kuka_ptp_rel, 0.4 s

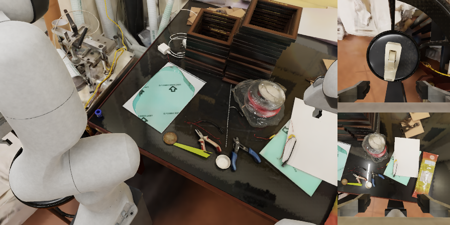R joints 0 -39 -1 -158 1 120 45, 333 -258 318, 1 2 -100, -1 -100 -2, 78. L joints 34 15 40 -148 -14 143 57, 84 639 86, -8 -24 -97, 97 -26 -2, 77. Camera -98 22 833, 50 19 -85, 35 -94 0

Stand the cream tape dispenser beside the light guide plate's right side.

L: PTP_REL {A1 0.62, A2 0.73, A3 0.07, A4 0.70, A5 -0.08, A6 -0.32, A7 0.37}
L: GRIP(78.0)
